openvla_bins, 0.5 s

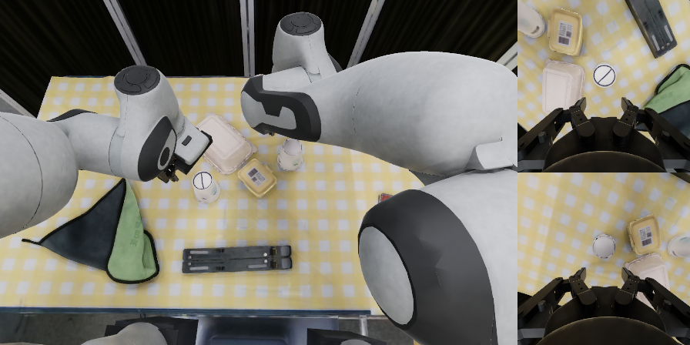R 71 -121 836, 0 39 92, -92 36 -15, 72. L -184 -19 795, 1 38 92, -55 77 -32, 72. Camera 841, -1 -38 -92

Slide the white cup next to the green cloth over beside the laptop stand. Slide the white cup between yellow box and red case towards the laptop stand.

127 139 158 129 128 128 139 127 140 158 128 129 131 138
